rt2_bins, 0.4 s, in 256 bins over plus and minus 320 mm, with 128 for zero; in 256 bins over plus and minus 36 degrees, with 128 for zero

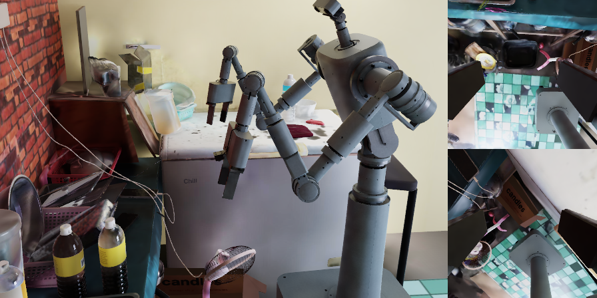R 527 -420 306, 18 0 -98, -70 -70 -13, 88. L 602 413 358, 24 1 -97, 0 -100 -1, 88. Base. Head 0 49. Camera 778 1653 930, -13 -93 -34, -99 14 0

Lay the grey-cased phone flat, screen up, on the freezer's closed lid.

0 128 128 128 128 128 128 1 128 128 128 128 128 128 1 130 136 131 128 128
